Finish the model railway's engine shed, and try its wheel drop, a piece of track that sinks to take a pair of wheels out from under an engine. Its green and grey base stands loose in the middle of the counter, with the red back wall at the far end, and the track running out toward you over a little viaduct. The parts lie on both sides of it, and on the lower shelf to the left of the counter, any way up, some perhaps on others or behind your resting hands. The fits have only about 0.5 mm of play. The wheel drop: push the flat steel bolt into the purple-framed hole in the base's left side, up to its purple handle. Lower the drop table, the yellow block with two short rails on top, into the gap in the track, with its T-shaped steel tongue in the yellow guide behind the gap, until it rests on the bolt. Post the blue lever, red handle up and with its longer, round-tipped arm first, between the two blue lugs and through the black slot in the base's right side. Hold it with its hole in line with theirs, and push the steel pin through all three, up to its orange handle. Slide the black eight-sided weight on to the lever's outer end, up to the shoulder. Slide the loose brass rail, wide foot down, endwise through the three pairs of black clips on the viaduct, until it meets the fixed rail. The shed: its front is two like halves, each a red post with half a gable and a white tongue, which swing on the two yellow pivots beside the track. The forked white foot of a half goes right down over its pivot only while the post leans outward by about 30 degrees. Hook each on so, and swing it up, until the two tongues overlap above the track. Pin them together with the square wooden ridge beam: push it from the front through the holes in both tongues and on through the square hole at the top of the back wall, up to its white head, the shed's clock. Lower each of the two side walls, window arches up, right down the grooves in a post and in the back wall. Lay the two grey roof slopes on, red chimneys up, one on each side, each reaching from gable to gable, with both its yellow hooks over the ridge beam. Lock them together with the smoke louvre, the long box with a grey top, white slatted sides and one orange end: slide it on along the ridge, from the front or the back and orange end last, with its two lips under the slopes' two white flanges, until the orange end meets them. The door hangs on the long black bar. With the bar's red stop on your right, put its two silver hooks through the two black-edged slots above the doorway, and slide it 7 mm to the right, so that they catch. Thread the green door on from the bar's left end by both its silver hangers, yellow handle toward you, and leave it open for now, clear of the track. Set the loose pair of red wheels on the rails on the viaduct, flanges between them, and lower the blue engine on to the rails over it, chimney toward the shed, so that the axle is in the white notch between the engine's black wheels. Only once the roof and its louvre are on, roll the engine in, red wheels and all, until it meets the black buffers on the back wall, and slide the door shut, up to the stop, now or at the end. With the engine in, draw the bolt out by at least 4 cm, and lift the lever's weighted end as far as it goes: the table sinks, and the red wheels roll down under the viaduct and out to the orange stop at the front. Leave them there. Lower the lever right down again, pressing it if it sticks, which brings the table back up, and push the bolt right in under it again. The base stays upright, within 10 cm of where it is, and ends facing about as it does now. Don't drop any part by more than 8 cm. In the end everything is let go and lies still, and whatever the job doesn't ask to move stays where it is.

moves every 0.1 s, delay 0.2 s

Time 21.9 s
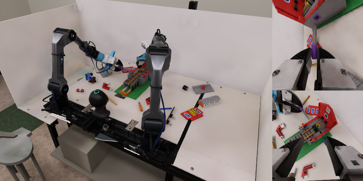C535 R515641519475584548590501544069 L474664555575561527463571440017

R502504507499499507500 L499502496
R502504506499499507500 L499502496
R501505506500499507500 L499503496
R501505505500499507500 L499502497
